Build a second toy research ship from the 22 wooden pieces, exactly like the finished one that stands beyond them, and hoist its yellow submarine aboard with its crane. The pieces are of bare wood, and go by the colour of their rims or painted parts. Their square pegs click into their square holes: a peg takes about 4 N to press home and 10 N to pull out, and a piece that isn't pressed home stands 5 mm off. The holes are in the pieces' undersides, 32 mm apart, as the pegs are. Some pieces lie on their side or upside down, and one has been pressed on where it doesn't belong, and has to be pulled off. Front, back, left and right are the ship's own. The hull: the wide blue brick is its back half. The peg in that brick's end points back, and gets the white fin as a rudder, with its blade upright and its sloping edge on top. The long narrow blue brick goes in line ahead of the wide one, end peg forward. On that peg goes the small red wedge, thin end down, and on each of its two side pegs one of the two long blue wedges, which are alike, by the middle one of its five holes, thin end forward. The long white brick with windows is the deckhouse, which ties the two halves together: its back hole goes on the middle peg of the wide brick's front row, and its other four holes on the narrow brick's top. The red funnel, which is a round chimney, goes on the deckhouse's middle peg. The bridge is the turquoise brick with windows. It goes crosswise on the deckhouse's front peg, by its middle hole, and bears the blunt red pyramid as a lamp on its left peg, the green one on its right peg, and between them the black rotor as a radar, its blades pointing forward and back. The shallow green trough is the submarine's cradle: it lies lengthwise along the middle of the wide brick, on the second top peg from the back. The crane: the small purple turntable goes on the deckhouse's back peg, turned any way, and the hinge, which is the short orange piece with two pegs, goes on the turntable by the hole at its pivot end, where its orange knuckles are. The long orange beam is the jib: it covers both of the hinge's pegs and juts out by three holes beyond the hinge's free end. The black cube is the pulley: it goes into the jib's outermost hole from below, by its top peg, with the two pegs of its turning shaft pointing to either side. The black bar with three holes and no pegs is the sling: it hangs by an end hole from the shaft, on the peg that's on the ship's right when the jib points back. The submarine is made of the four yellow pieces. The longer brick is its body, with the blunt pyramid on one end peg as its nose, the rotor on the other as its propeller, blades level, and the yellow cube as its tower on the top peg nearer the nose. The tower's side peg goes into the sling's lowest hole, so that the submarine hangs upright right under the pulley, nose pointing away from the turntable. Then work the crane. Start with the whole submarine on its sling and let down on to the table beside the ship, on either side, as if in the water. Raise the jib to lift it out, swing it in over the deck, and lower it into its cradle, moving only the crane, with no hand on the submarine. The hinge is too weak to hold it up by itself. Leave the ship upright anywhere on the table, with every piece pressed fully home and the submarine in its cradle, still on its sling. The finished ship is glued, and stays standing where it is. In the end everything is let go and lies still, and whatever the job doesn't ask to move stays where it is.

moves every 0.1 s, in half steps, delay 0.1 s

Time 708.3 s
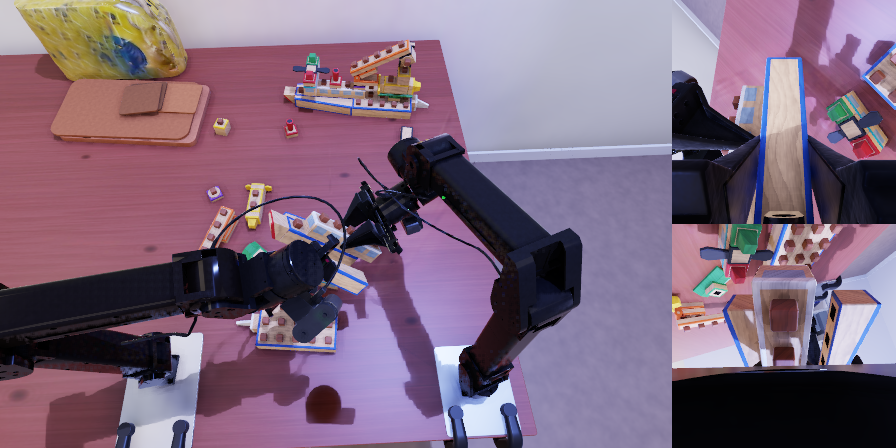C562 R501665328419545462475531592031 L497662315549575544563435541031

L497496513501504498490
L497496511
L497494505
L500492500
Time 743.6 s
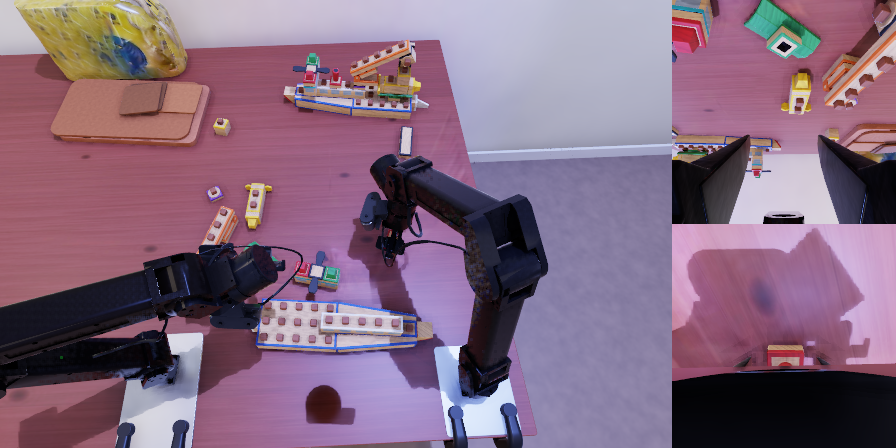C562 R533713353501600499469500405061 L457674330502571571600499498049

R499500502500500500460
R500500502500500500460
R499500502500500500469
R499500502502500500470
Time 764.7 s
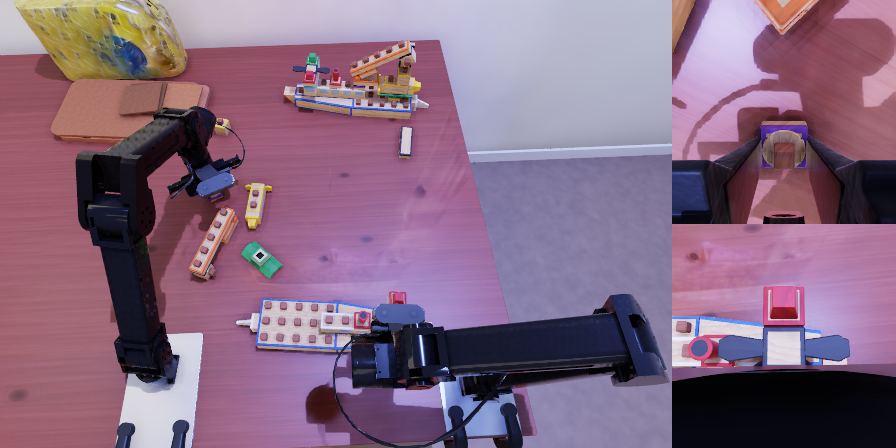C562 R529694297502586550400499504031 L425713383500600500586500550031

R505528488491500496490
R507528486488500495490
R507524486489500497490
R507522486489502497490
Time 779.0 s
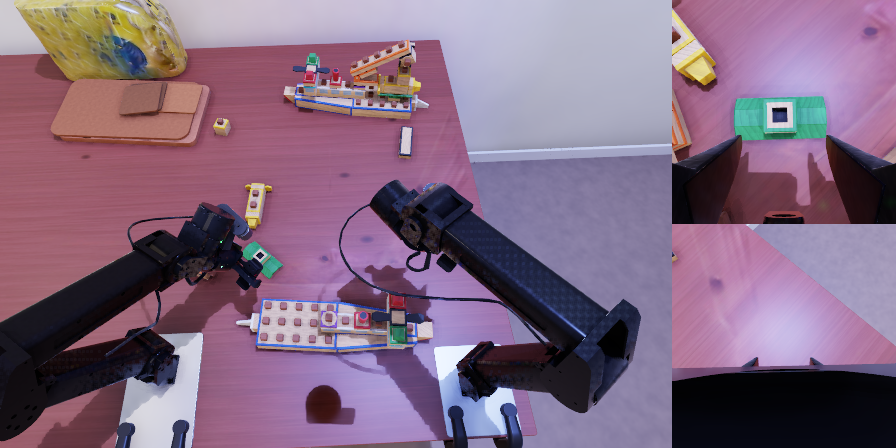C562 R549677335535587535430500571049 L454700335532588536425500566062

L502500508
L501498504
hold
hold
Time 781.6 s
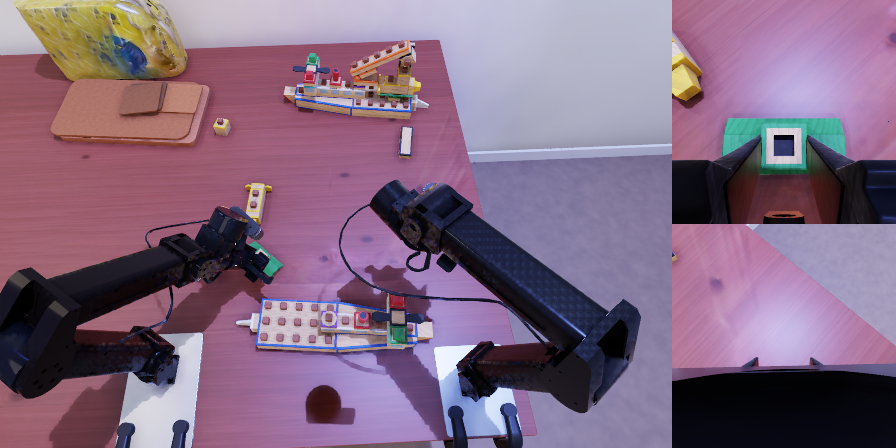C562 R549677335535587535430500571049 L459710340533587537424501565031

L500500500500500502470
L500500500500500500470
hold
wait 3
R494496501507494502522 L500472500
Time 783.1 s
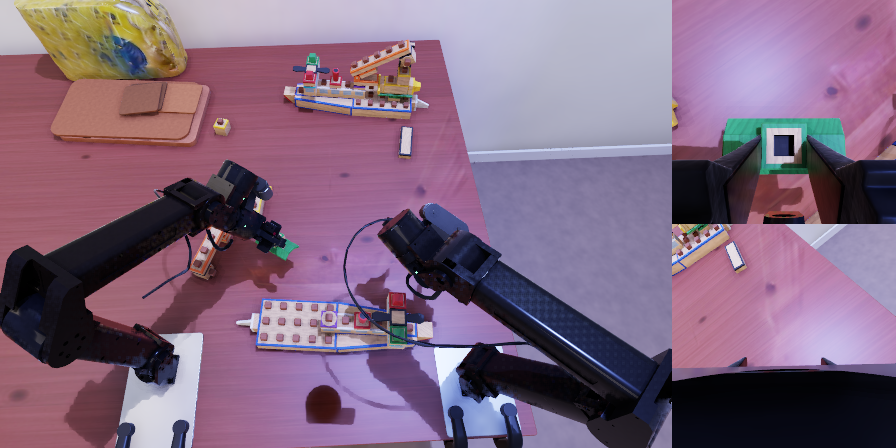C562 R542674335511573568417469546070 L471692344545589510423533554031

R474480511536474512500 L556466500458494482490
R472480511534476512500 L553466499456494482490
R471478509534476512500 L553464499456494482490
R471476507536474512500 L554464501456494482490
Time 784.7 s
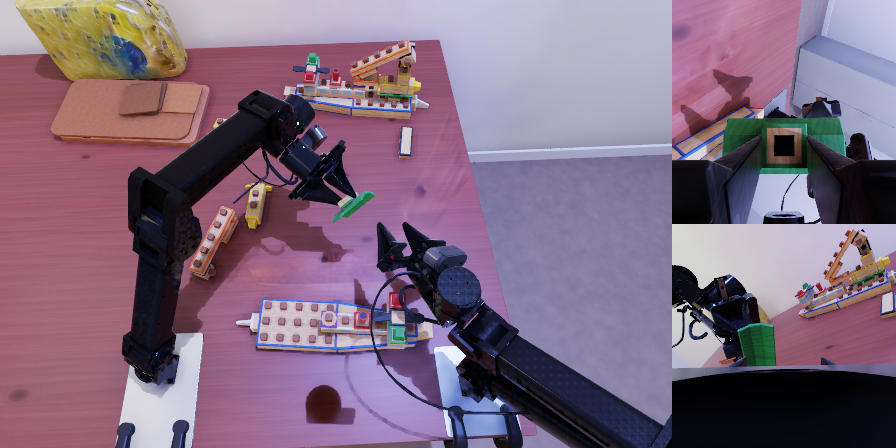C562 R525666339452506588427442464070 L509667351577546456444582487031

R486480501516490504500 L521486501482500492490
R487486505513492503500 L518488499484500494490
R489488507511494503500 L516490498484500496490
R491486504509494504500 L516490498486500495490
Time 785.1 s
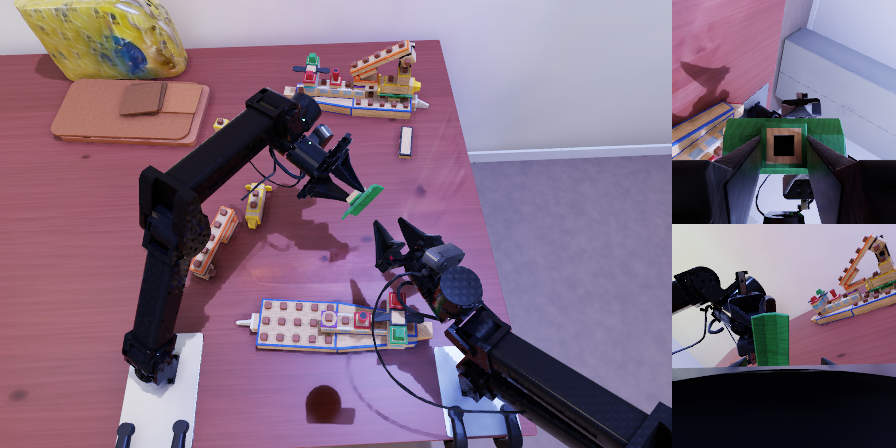C562 R523665340449500586430442458070 L512665352579540453447582480031

R491486504509494504500 L516490498486500495490
R489488507509494502500 L516492498486498495490
R491488504509494502500 L512494497488500495490
R494488500509494502500 L508498498491500496490
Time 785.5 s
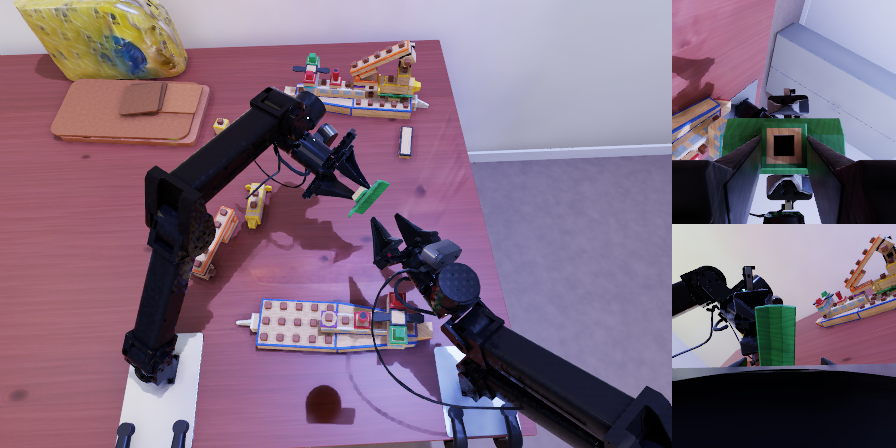C562 R522665342447497585432442455070 L514663352581535452449582475031

R497488497506496500500 L503500497493500498490
R497492497 L503500497
R497494497 L503500495
R498494499 L501498496
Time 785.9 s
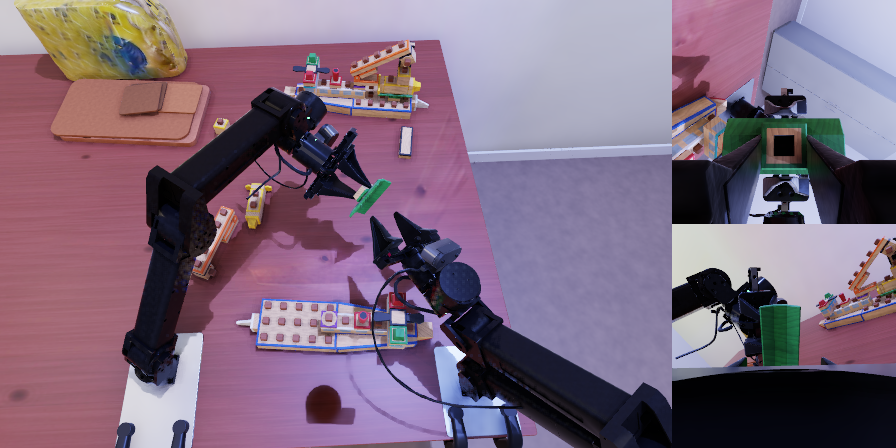C562 R522664342447496584432443454070 L515663353581534452450582473031

R498494499
R500494498
hold
hold
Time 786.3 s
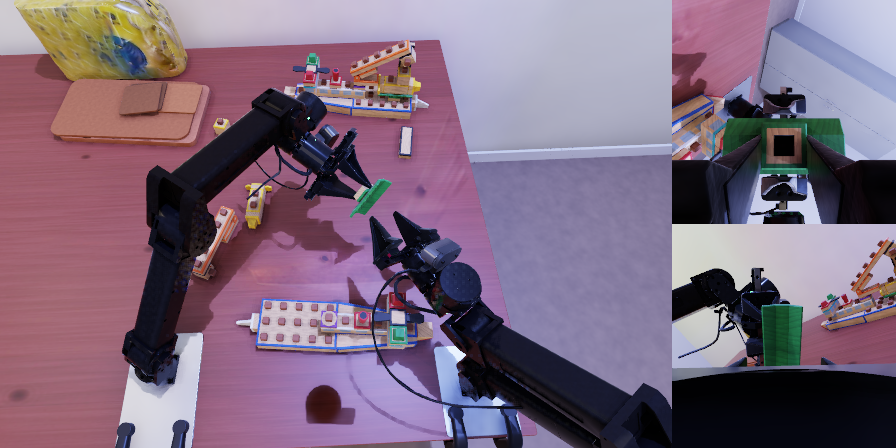C562 R522663341446494584432443453070 L515663352581533451450582472031

hold
hold
R489500515
R480498528
R484494525500498502500
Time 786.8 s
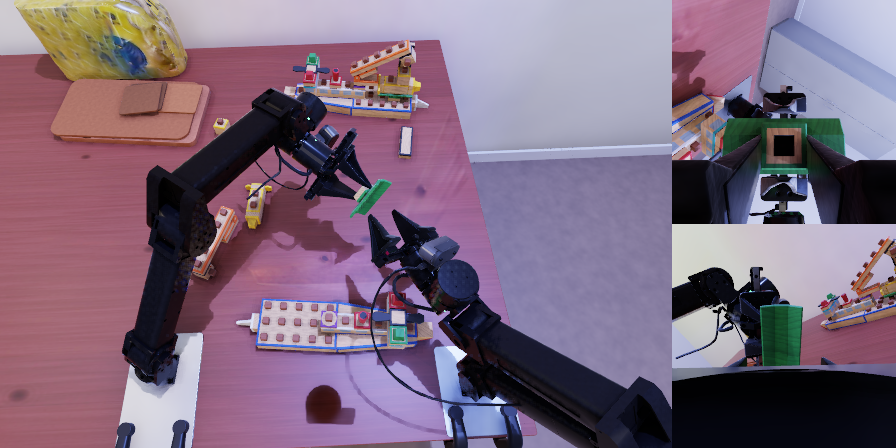C562 R520664344446496584432444453070 L515663352581533451450582472031

R486490520
R486494520
R488496517
R491496515
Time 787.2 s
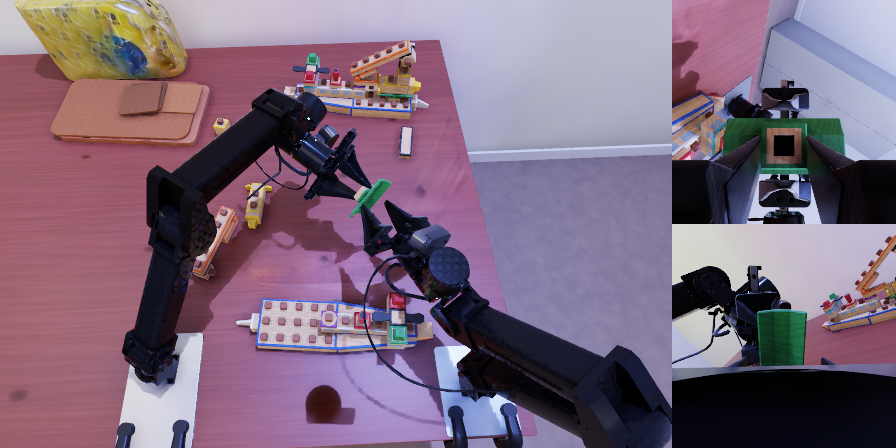C562 R517663348445496584432444453070 L515663352581533451450582472031

R494494510
R494496510
R492498510
R491498513
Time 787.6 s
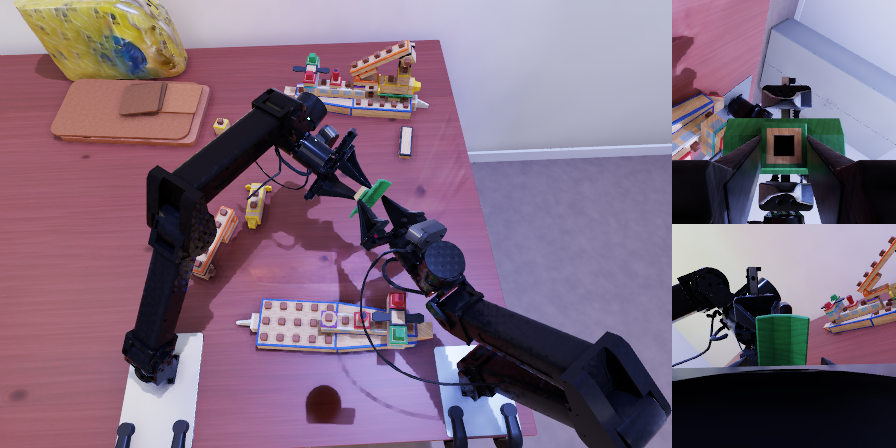C562 R516663350445495584432444453070 L515663352581533451450582472031

R496498507
hold
R500498500500500502460
R500500500500500502460
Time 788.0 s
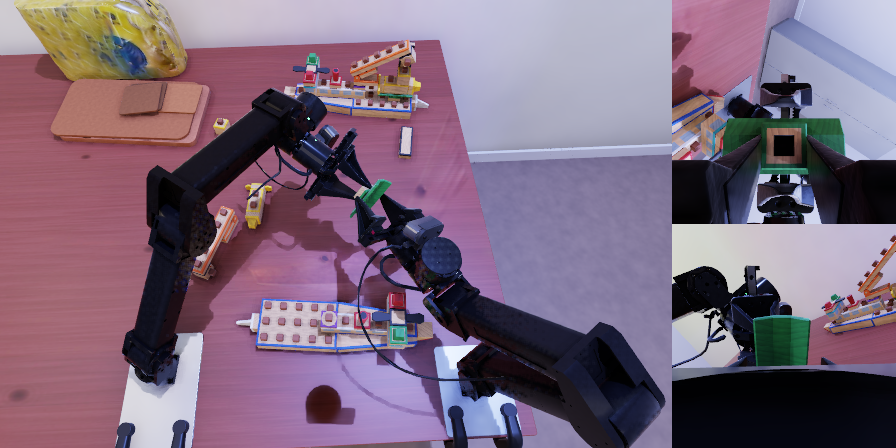C562 R515662351445495584432444452056 L515663352581533451450582472031

R500500500500500502460
R500502500500502502460
R502502500500502502460
R502500500500502500460
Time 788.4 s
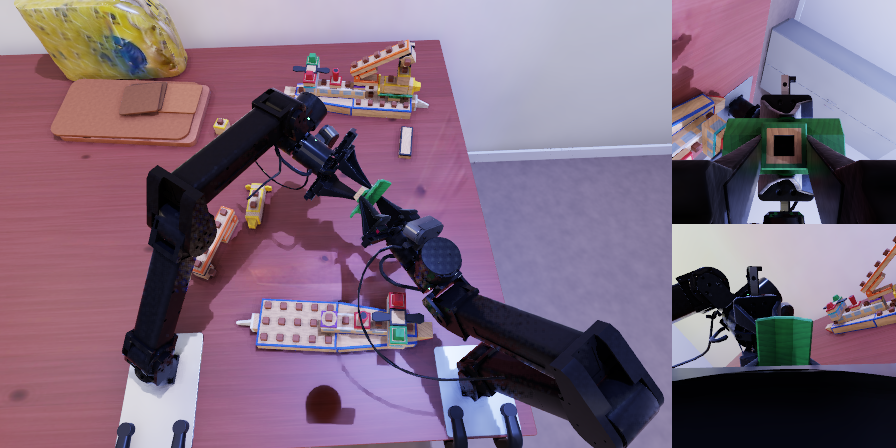C562 R515662351445494583433444452044 L515663352581533451450582473031

hold
hold
hold
hold
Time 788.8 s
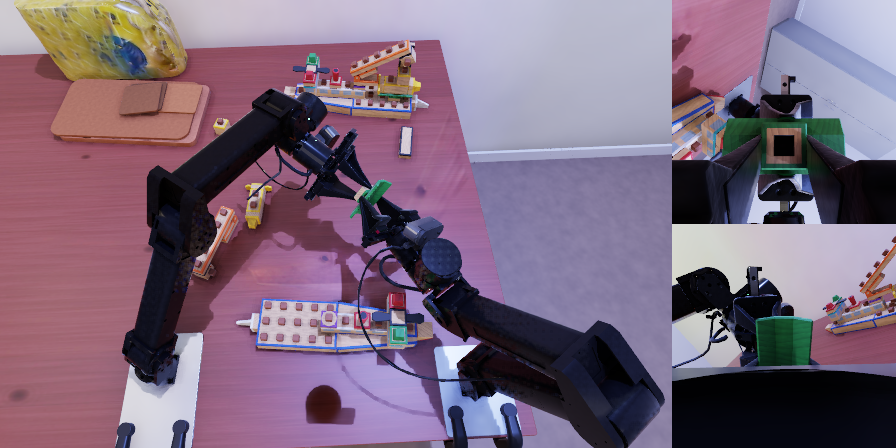C562 R515662351445494583433444452044 L515663352581533451450582473031

L500500500500500500522
L500500500500500500522
L500500502500500500518
hold
hold
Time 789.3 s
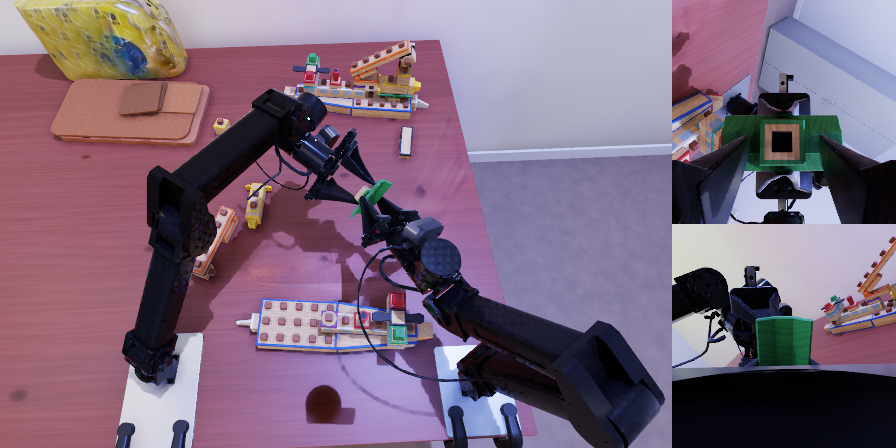C562 R515663351446495584432443453044 L515663352581532451450582472052

hold
hold
L477494514
L454486528505500503500
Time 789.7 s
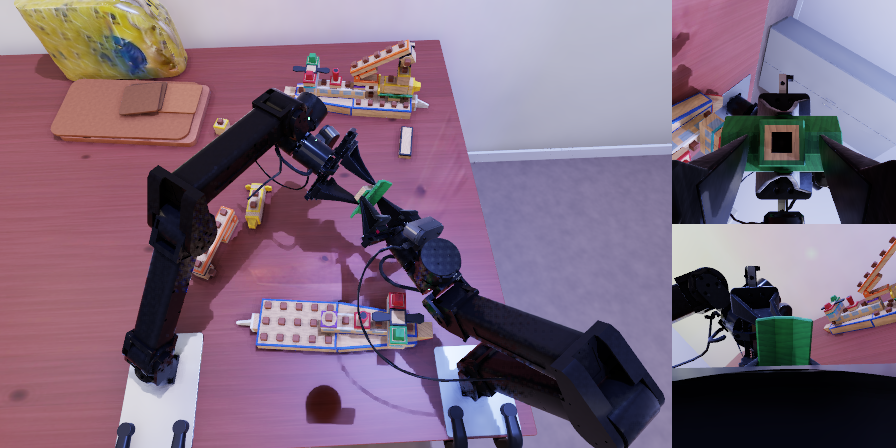C562 R515663351446495584432443453044 L514662353581532451451583473052

L436496539516494506500
L434512541525492508500
L453512533526494506500
R492504494499494494490 L455514536527494508500
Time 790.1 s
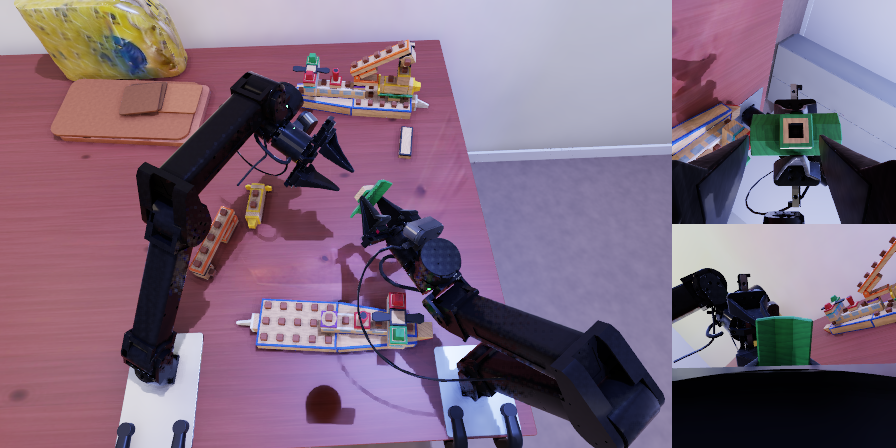C562 R515663351446495584432443453044 L502663361582540459448583479052

R486506487497490488490 L451520541529492509500
R486510485497490486490 L450520539527492510500
R481516482495488481490 L449518542527492510510
R478520477496484474490 L449520544530494511510
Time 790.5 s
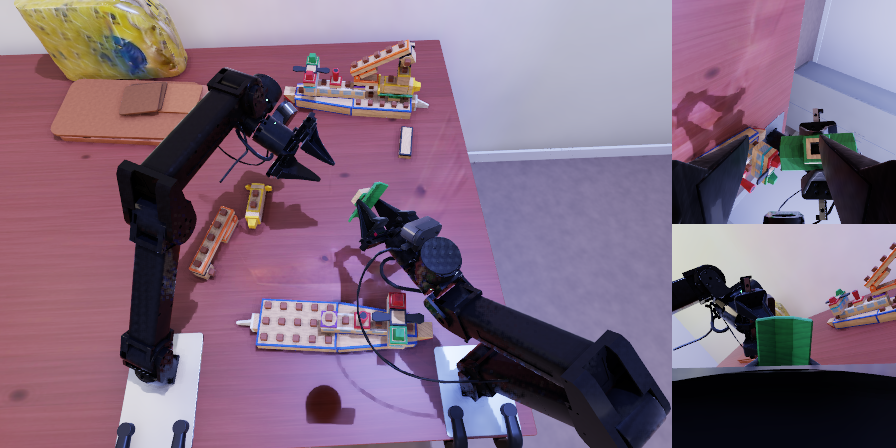C562 R513663349441500580431447450044 L493667368581551470444582489056

R478520477496484474490 L453520541528494512506
R478522477493484473490 L451520543528494512500
R477522475493482473490 L447520544528494513500
R480522476494484475490 L449520544526496514500
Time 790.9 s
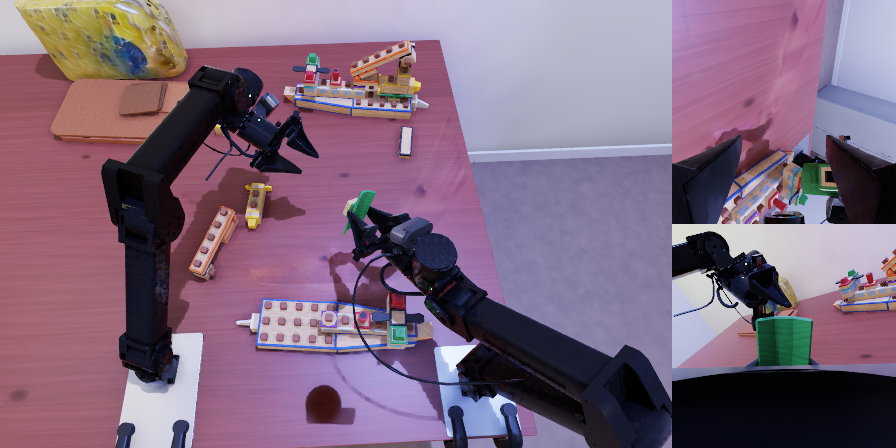C562 R508666344433513573430457443044 L484671376577561482438578499062

R480524476496484474490 L447520544526496514500
R480520476495484472490 L448520546529496515500
R481518476496484474490 L447520544527496516500
R481520476496484474490 L448518546527496516500
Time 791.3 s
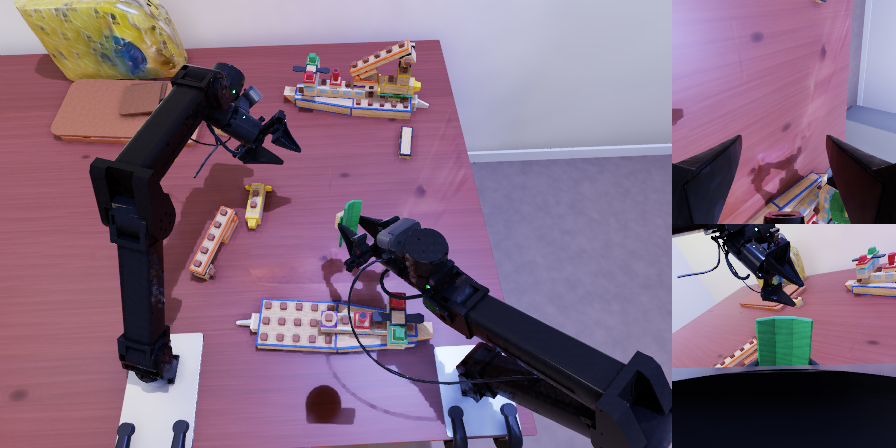C562 R504669340429526565430466437044 L474676385571570495430571508062

R479522474495484472490 L446518547525496518500
R480516476496484476490 L448518546525496518500
R482518478494484475490 L446520547525496518500
R481520476494484475490 L444522549523496519500
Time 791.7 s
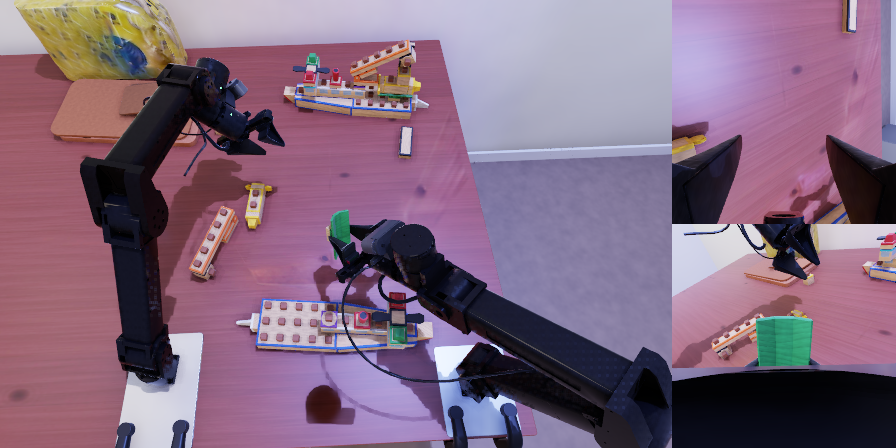C562 R500672335428539557432475431044 L464680393563577507423562516062

R481520476496484474490 L444520547523496519500
R481520476496484474490 L444524549522496521500
R481518476496484474490 L443526552522496521500
R484518477496486476490 L444524549520496522500
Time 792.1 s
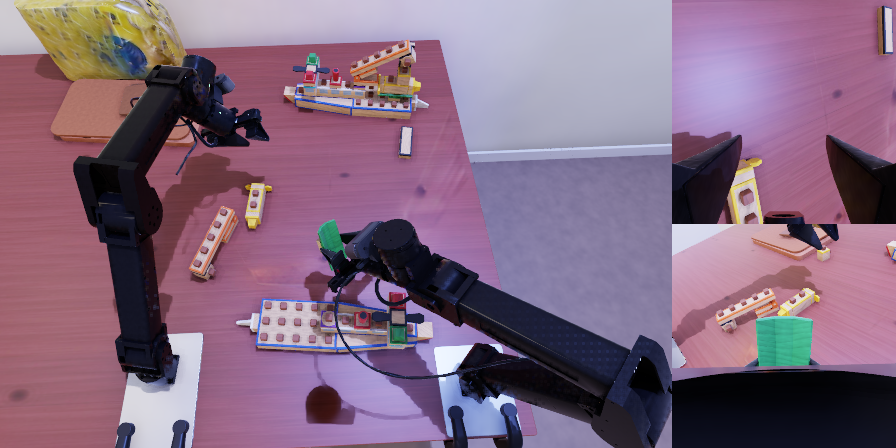C562 R496675330429553547437482424044 L453684401553583519415549520062

R484518479496486474490 L443520552522496521500
R484518477496484474490 L441520554522498523500
R484518479496486474490 L443520554520498524500
R486520479496486474490 L441522554520496524500
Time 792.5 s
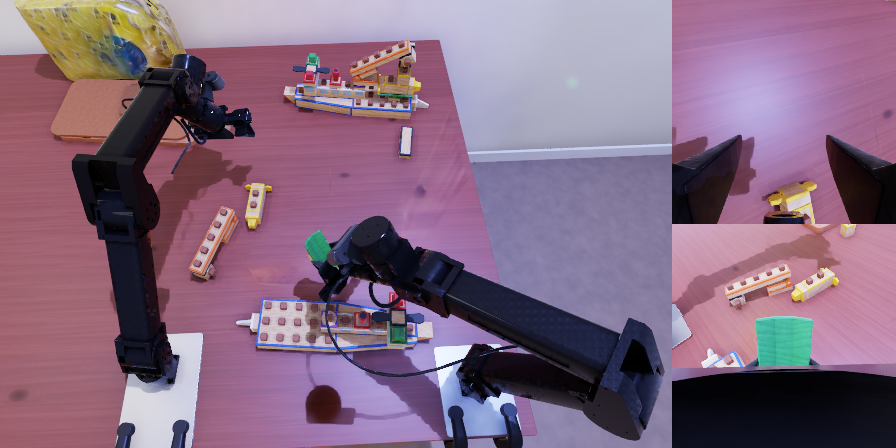C562 R492678326433565537443489418044 L442689410540587529409534524062

R486518479496486474490 L441520554520496524500
R486516479496484474490 L441520554519496524500
R486518477496484474490 L439520553517496525500
R486520477496486474490 L440520555517496525500
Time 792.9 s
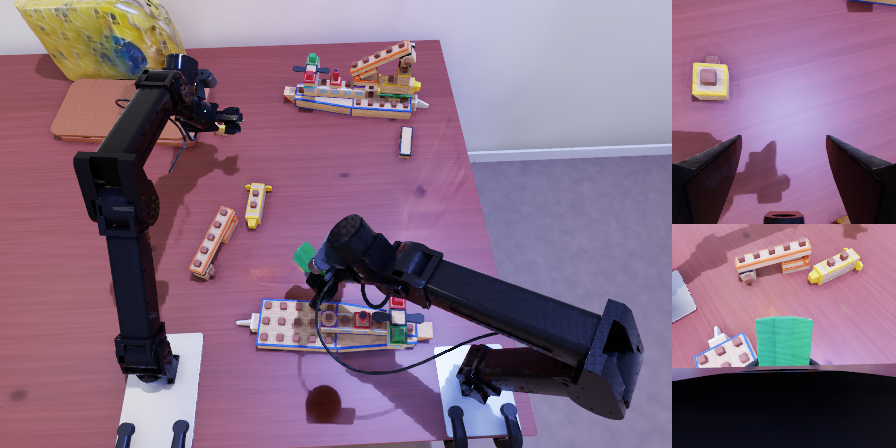C562 R488680321441575528451494413044 L432694418527588539405518524062

R486520477496486474490 L439518553519496524500
R483520475497482470490 L453528551516498523500
R480522470495478464490 L466536552513498519500
R479526466493478463490 L484526535509500512500
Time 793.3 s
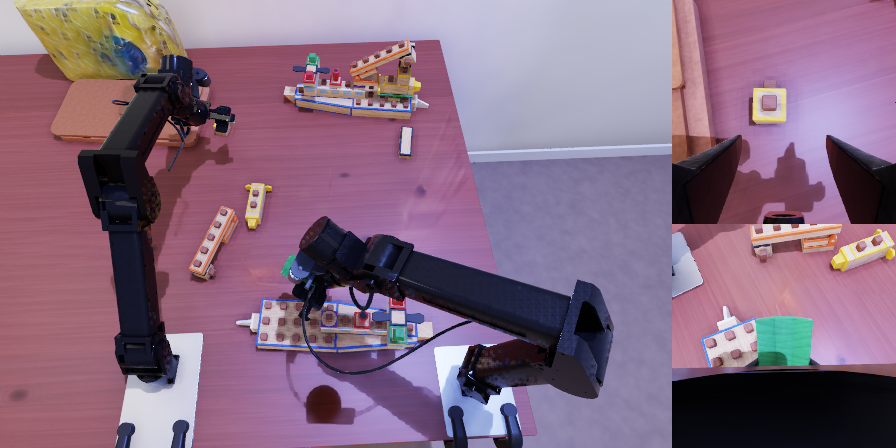C562 R483683317453586519462500408044 L423700427514588546403503524062

R481528466492478461490 L494508516505500505500
R483528465492478461490 L499492511
R483526465494476460490 L500494506
R485526465494476460490 L500496506
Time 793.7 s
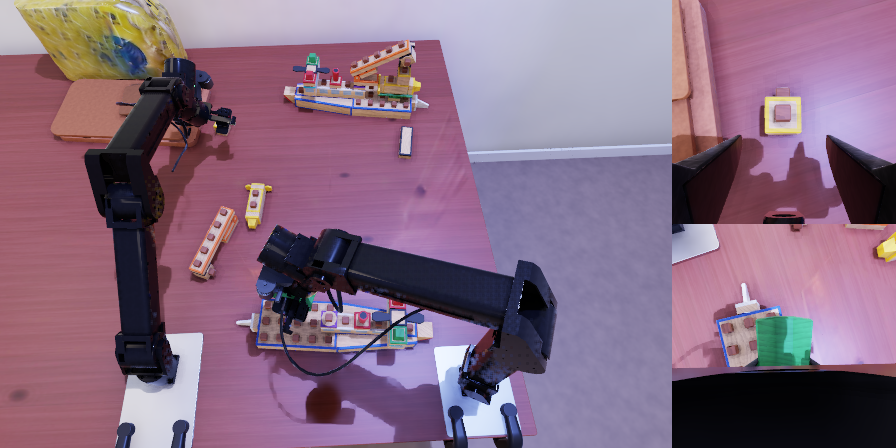C562 R477687310471595509477502403044 L422701429512587547403501524062

R487524466492476461490 L499498504
R497518478495486472490
R501520481496488474490
R498520484496486474490
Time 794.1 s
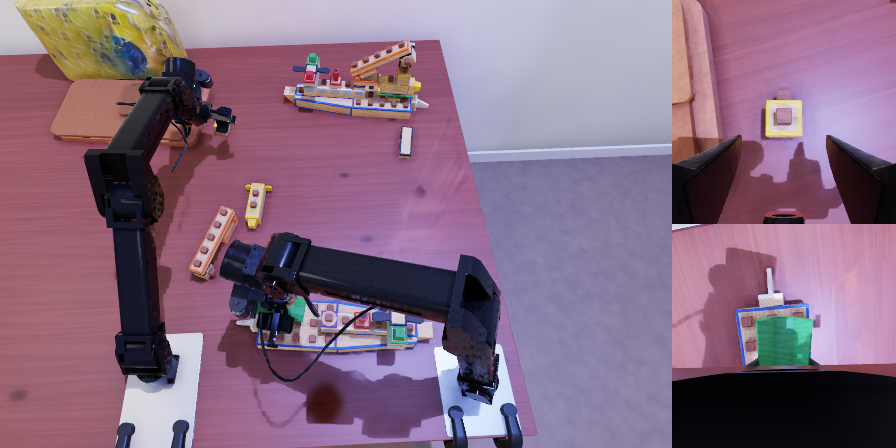C562 R473690305488599503488502401044 L422701429512587548403500524062

R498524484496486474490
R506522490498490482490
R509520496499496488490
R508520500500498492490
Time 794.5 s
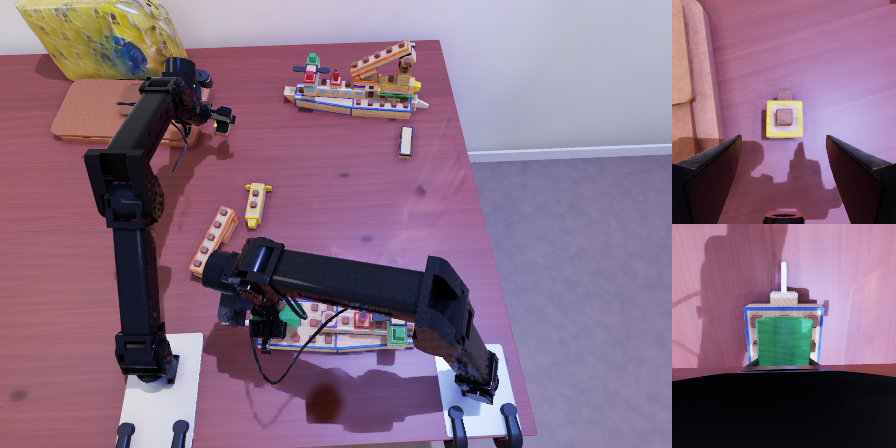C562 R472693303497600501496501400044 L422701429512587548403500524062

R506522500499498494490
R506522500499498494490
R504522499499498494490
R506516499
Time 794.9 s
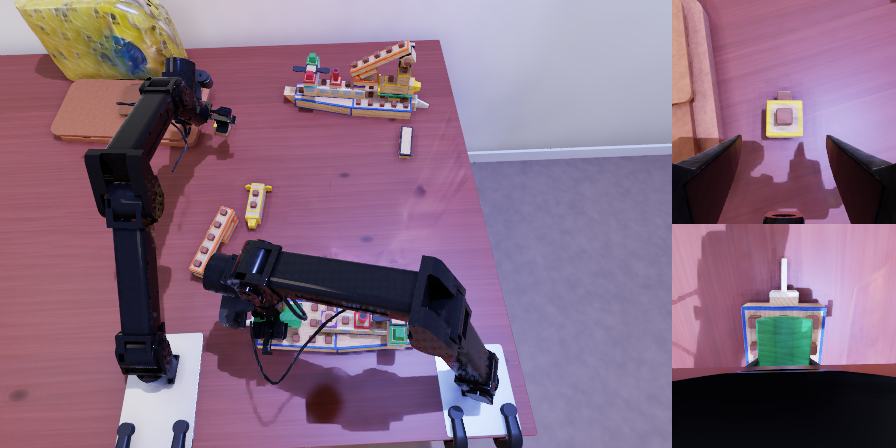C562 R472696303499600501497501400043 L422701429512587548403500524062

R506510499
R506508499
R506508499
R506508499
R506508499
R506506499
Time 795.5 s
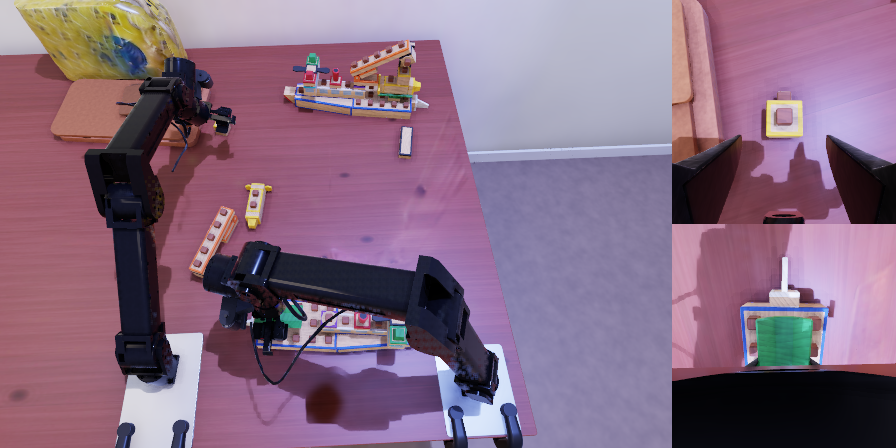C562 R473697303499600500497500400043 L422701429512587548403500524062

R504504499
hold
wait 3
R500502502 L502516510
R499502502 L505532521
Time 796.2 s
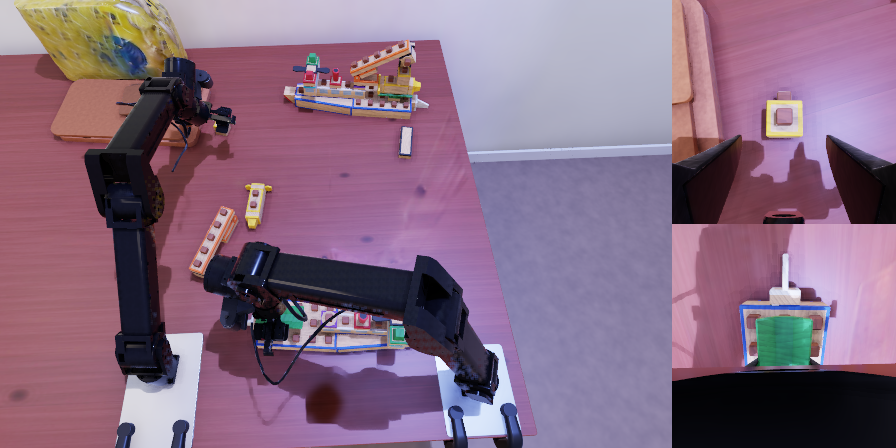C562 R473697303500600500497500400043 L422701430512587548403500524062

R499506502 L508544525
R499508502 L507544521
R499508502 L505530519
R499508502 L502520516
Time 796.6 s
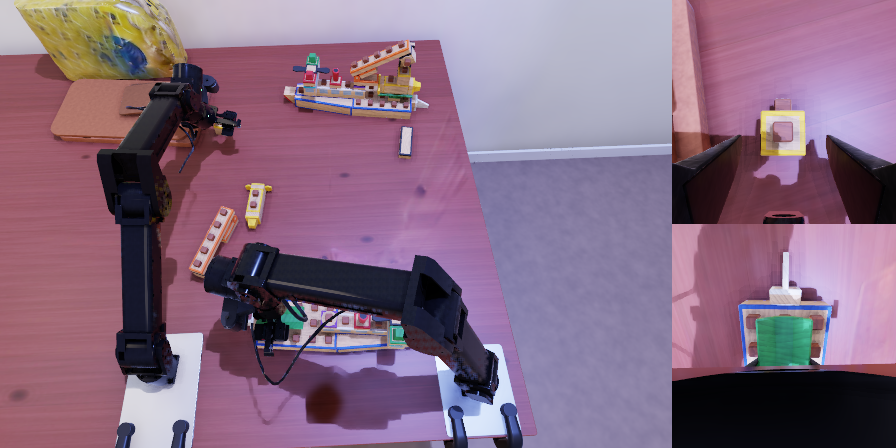C562 R473699303501600500497500400043 L423709434512587548403500524062

R499508502 L502510510
R499508502 L501506504
R499512502500502500490
R502516500
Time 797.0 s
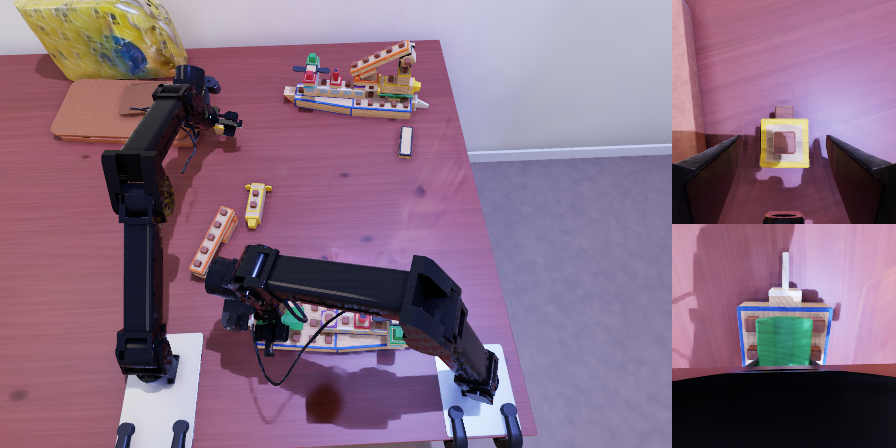C562 R473700303501600500497500400043 L423710435512587548403500524062

R504522499500502498490 L500502502500500500460
R506526499499502496490 L500502502500500500460
R508528498499502494490 L500502502500500500460
R510530498498500492490 L502502500500500500470
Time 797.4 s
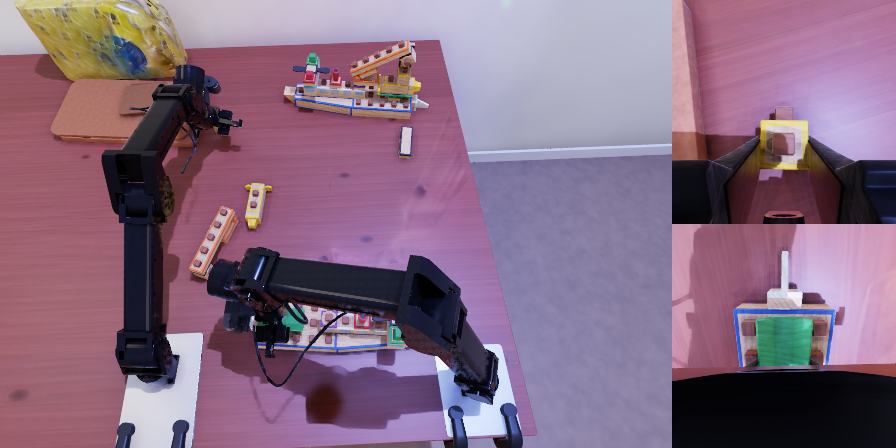C562 R473702303501600500496500400044 L423710435512587548403500524031

R510528498498500492490 L502502500500500500470
R510526498498500492490 L500502500500500500470
R508520498499500494490
R506514499499500496490
R504510499
R504508499500500498490
R502502500
R500498500502500500490
R500496500
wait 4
R500498502500502500518
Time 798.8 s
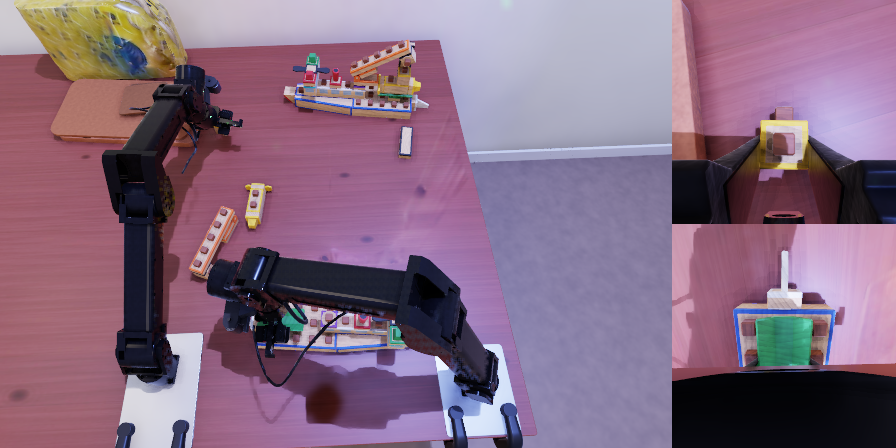C562 R473702303501600500496500400044 L423710435512587549403500524031

R500498502500502500518
R500498500500500500515
hold
hold
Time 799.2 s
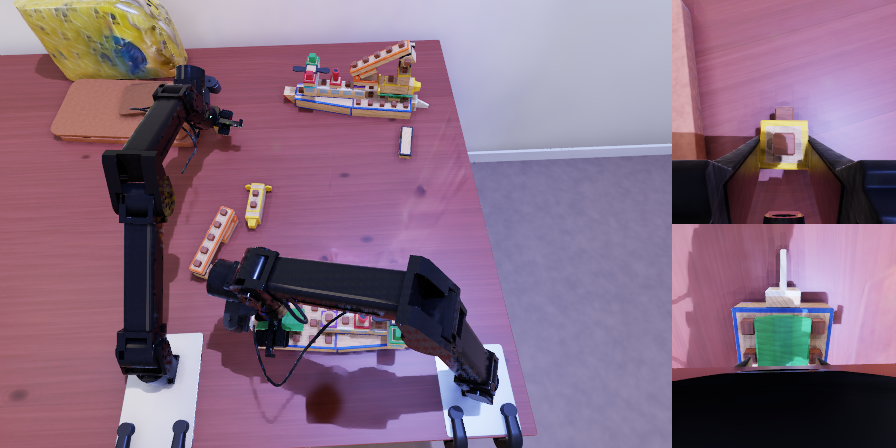C562 R473702303501600501496501400060 L423710435512587549403500524031

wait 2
R500472502500502502500 L501472498
R502444501 L501444498500502500490
R519452526505514505500 L509440487502514500490
R536476551510524506500 L515452478502526500490
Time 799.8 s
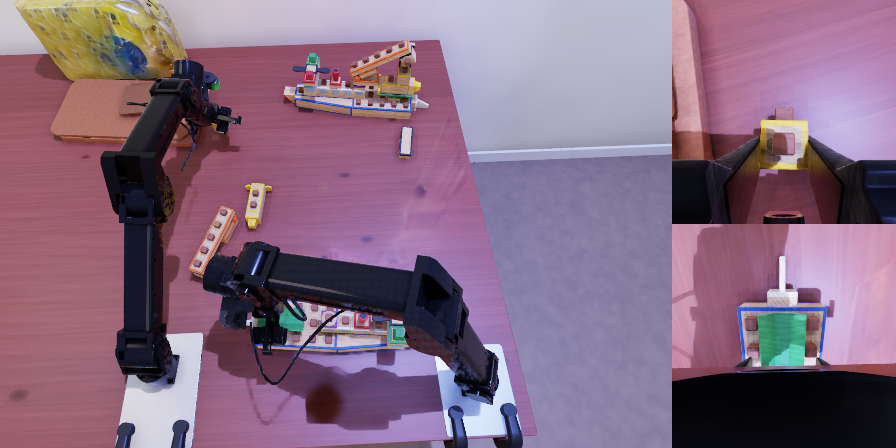C562 R473694304498600502494501400060 L423705434513587547403500526031

R536494559510526506500 L516466473502528500490
R532498562511526510500 L521472470504528499490
R532502562511524512500 L524474465504530499490
R534504570513526511500 L528474464506532499490
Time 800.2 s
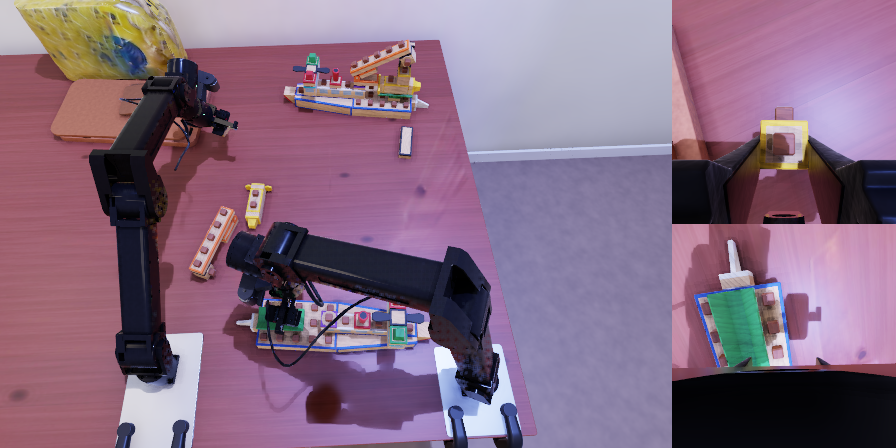C562 R482694315495600508477507403060 L426703426520588542409501542031

R535504572513526511500 L528474462508532498490
R535502572513526511500 L530474464508532498490
R535502572513526511500 L530472464508532498490
R535502572513526511500 L531474461506532499490
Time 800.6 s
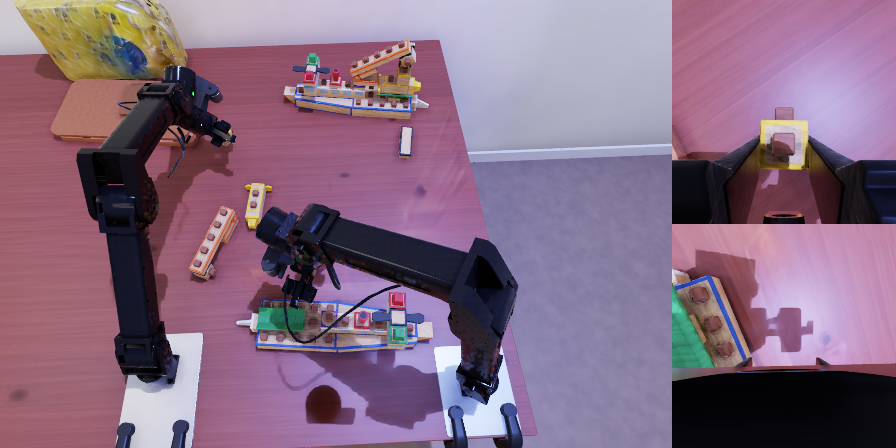C562 R489695328492598516461512409060 L430701417528588538418501558031

R537502571513526511500 L531474461506532499490
R537502571513526511500 L531476459506532499490
R537502571513526511500 L530476457505532497490
R537502571513526511500 L530476457505532497490
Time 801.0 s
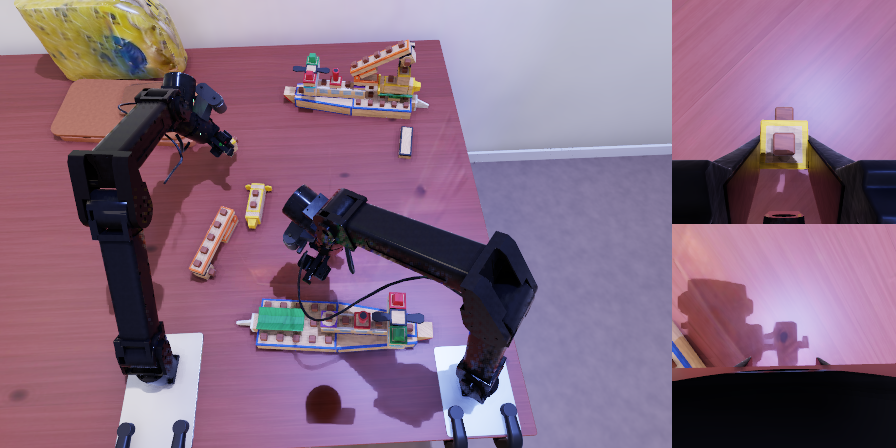C562 R497696341489596524446515417060 L434700409535588533430501572031

R537500573515526511500 L530476457503532497490
R520498547510516508500 L522480474503520497490
R520498547510516508500 L524480471503520497490
R529500557511520510500 L526480465503526497490
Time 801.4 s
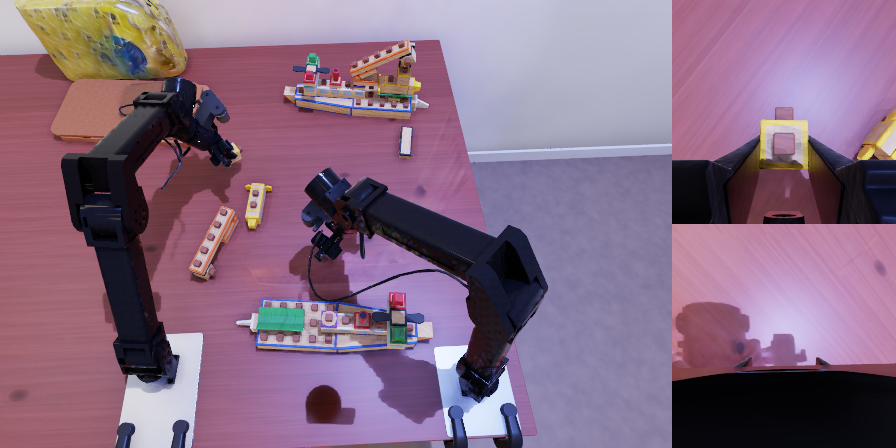C562 R502697351489594532435517426060 L437699402539588528441501580031

R540502570513526511500 L530476457503532497490
R539500573513526511500 L531476453503532497490
R537500571513526511500 L531478451503530497490
R537502573513526511500 L531478453503532495490
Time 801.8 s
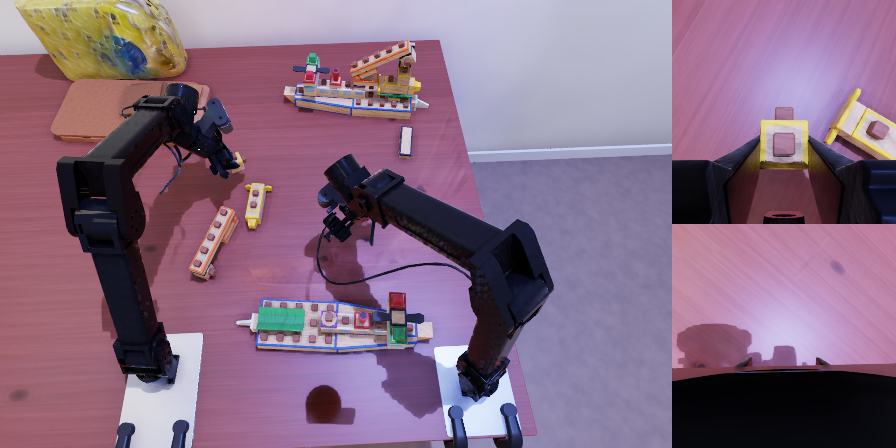C562 R510697363489591540423517439060 L441697394543588520456501590031

R539504573515526511500 L529478453503532495490
R539504573515526509500 L529478451503532495490
R539504573513526509500 L531478451503532495490
R539502573513526511500 L531478451503530495490
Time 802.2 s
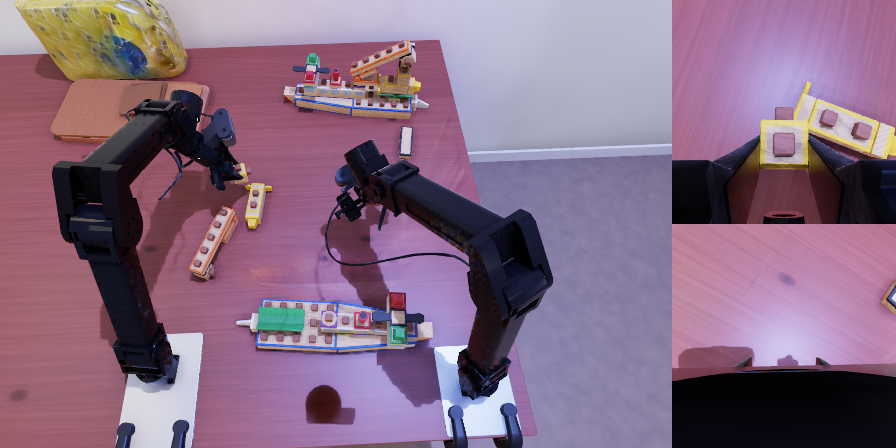C562 R518699376491588548413516453060 L445696385546588512474501596031

R540498575515526511500 L531480451501530496490
R540498575515526511500 L531478451501530496490
R540500575515526511500 L529482453501530496490
R541500574515528511500 L526484456503530495490
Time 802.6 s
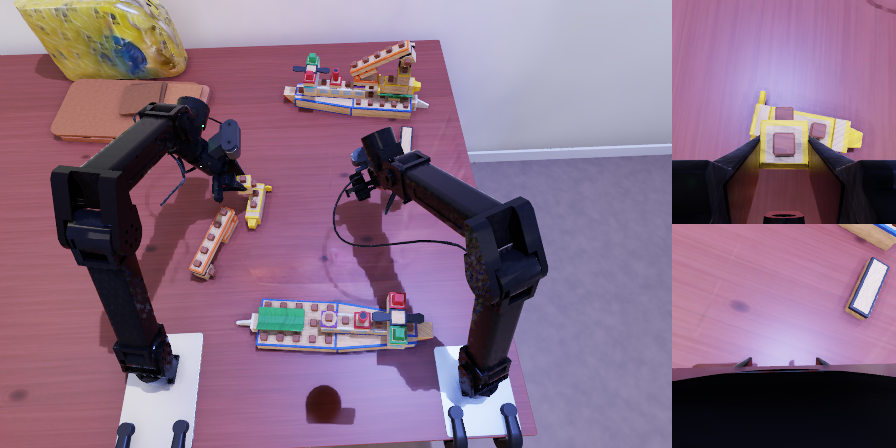C562 R526700389494583555406513469060 L449695376548588503491501600031

R541500574515528511500 L524486457501530496490
R541500574515528511500 L520498472500520494490
R543500574515526509500 L515510486500512494490
R543500574515526509500 L509516494501506496490
